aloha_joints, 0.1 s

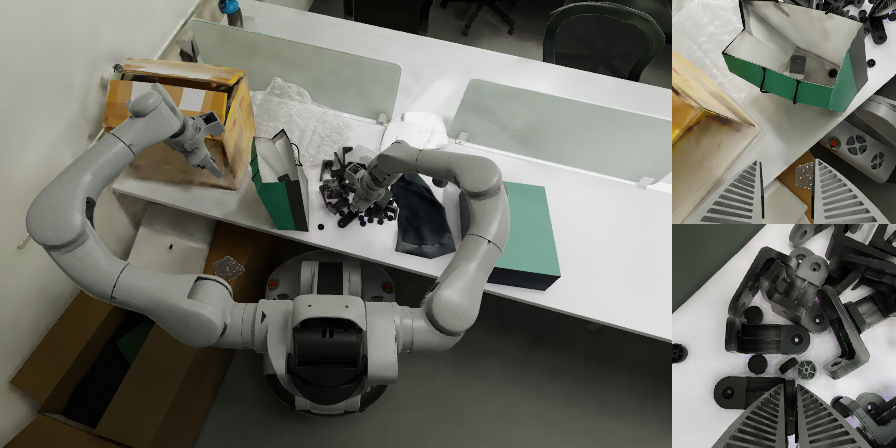R joints 19 -32 -126 -91 113 -46 -10, 544 -81 36, 18 18 -97, 71 -70 1, 9. L joints -63 68 137 -109 -48 64 -59, 506 341 309, 22 -13 -97, -81 -57 -11, 47. Camera -199 -8 1294, 47 0 -88, 2 -100 2
[-1.098, 1.192, 2.386, -1.904, -0.836, 1.112, -1.026, 0.39, 0.332, -0.550, -2.204, -1.594, 1.971, -0.795, -0.175, 0.07]

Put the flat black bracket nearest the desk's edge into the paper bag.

[-1.141, 1.209, 2.417, -1.906, -0.817, 1.097, -1.040, 0.40, 0.332, -0.551, -2.204, -1.594, 1.971, -0.795, -0.176, 0.00]
